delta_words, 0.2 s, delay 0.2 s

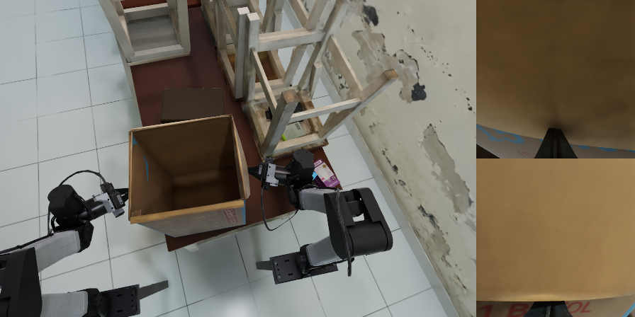R 74 750 282, -97 12 18, 12 -40 91, 0. L -242 754 216, 84 14 53, 46 35 -82, 0. Camera 1065, 7 92 39, 100 -7 0

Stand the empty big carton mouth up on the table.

R right 4 down 27 near 5 tipaway 0 L left 5 down 6 near 3 tipaway 0
